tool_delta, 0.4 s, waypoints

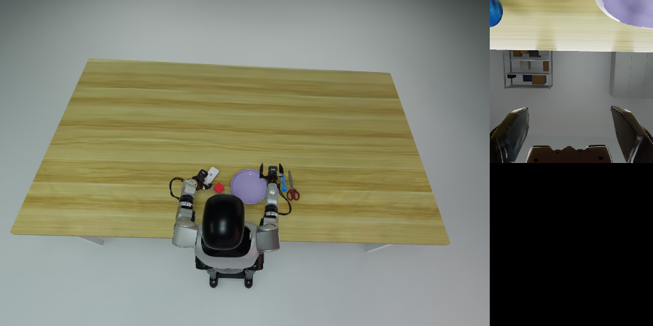R 156 1121 585, 4 21 98, -100 2 3, 80. L -176 1212 533, 36 78 52, -83 1 56, 62. Camera 1225, 2 88 47, 100 -2 0

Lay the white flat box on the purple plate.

R500500500 L499501500500500500493
